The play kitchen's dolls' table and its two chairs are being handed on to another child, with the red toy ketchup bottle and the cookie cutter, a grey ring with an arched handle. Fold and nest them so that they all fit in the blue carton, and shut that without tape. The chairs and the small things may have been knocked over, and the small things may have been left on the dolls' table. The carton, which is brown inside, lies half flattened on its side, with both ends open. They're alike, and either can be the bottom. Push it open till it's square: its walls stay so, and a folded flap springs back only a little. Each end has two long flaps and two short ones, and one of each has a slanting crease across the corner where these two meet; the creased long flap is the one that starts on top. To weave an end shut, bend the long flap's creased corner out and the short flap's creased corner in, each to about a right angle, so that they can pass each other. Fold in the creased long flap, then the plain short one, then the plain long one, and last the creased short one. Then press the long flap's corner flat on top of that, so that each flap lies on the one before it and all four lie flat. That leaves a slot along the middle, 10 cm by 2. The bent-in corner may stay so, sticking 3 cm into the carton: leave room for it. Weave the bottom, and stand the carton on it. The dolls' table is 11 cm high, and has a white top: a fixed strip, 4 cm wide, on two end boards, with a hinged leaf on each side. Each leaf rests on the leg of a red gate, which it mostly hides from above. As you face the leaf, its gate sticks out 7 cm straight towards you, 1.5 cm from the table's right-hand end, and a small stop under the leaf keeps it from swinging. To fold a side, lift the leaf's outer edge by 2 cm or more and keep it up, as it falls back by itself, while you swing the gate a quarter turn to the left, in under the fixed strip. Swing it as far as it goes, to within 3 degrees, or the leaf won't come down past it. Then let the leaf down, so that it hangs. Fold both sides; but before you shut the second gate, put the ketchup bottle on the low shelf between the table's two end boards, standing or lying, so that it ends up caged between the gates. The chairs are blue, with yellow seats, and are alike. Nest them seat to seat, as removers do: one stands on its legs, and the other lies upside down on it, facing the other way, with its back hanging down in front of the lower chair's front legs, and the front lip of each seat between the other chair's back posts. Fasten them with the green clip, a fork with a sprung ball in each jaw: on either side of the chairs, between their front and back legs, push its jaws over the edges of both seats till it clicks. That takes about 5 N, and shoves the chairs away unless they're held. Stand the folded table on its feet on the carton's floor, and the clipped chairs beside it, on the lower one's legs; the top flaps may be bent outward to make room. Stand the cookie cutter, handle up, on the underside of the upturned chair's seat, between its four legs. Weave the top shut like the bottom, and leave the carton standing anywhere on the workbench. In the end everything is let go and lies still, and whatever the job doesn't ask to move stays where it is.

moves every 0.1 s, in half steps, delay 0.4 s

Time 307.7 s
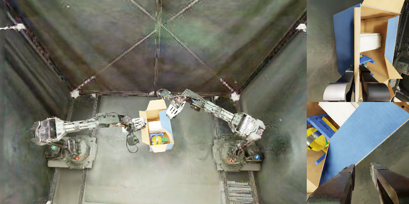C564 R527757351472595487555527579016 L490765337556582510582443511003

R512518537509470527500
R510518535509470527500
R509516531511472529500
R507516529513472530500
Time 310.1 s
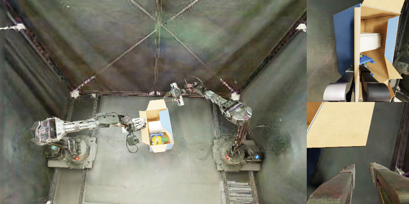C564 R518774385417554486465468588016 L490765337556582510582443511003

R483498490
R481498492
R485496492
R490492495
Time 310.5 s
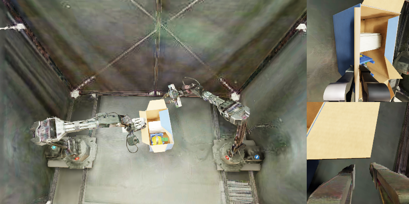C564 R515776384417554486465468588016 L490765337556582510582443511003

R494492495
R494490497
R494492497
R494492497
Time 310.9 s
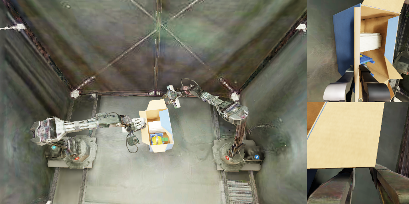C564 R513777383417554486465468588016 L490765337556582510582443511003

R496492498
R498492498
R498494498
R498496496
R498496496
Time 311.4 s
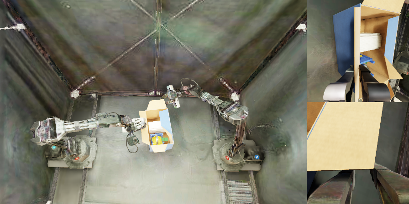C564 R513777383416553486466468588016 L490765337556582510582443511003

hold
hold
hold
hold
hold
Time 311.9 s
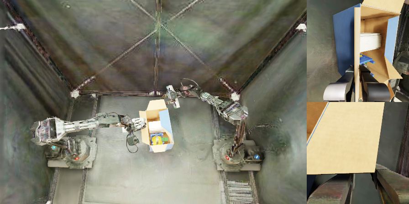C564 R512777383416553486465468588016 L490765337556582510582443511003

hold
R502496502
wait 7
R503478488500500498484
R504456478502500498484
R501438472
R497434470
R496446457
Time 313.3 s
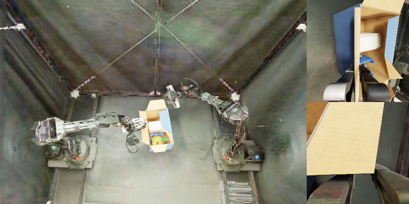C564 R513776383416553486465468588010 L490765337556582510582443511003

R498452447
R497472433
R498490425
R498502447
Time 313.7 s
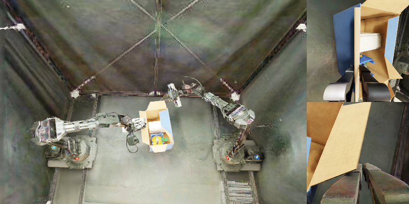C564 R513765379416553488466467588000 L490765337556582510582443511003

R497512453
R498522458
R498522462
R495526467
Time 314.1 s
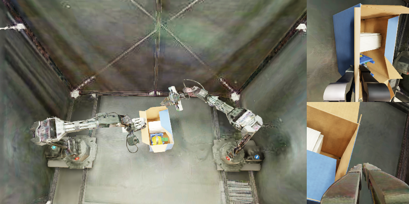C564 R513758370416553487465466587000 L490765337556582510582443511003

R499532476
R498534478
R498526482
R497526486
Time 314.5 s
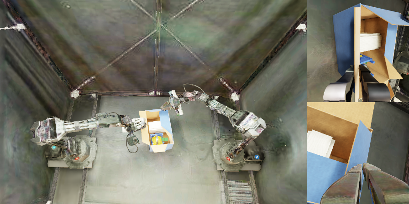C564 R514760364416553488466466588000 L490765337556582510582443511003

R497528488
R499530486
R499534486
R499534488
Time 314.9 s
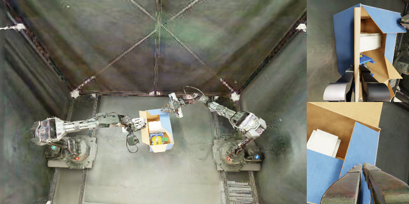C564 R514762361416553488466466588000 L490765337556582510582443511003

R497528490
R497526490494498497500
R497526492494498495500
R497524490494498495500
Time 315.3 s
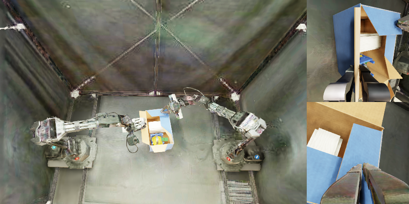C564 R514764360415552488466465587000 L490765337556582510582443511003

R499526492494500495500
R499520494
R500516496
R500508498
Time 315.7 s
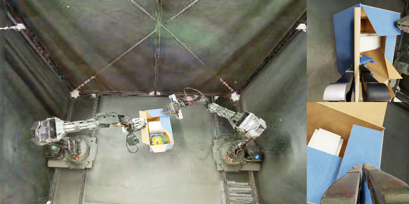C564 R514764360415552488466465587000 L490765337556582510582443511003

R500504498
hold
hold
hold
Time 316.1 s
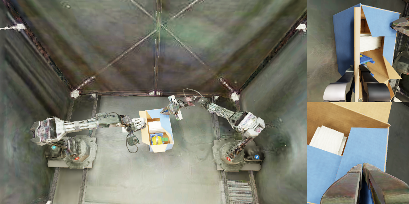C564 R514767360416553487466467588000 L490765337556582510582443511003

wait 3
R523486494498502498540 L500500500500500500520
R543470490494504495540 L498502500500500500520
R566466487491508493535 L490484499500500500514
R580470488489514493515 L478470498
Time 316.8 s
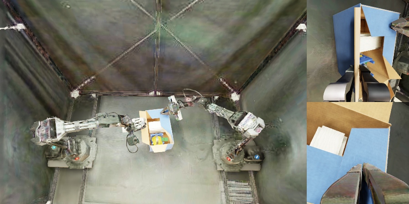C564 R513767359416553487466467588000 L490765337556582510582443511002

R577474490488518495505 L472458499
R572490482487520493500 L466452500
R569508471483520490500 L462450500
R553512477487516491500 L468460503
